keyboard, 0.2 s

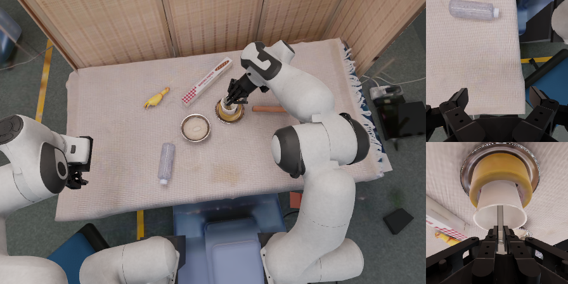R 49 1029 537, -63 73 -27, 38 -1 -93, 8. L -409 806 193, 1 100 0, 4 0 -100, 85. Camera 1138, -2 95 32, 100 2 0

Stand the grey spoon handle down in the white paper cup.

R> x8
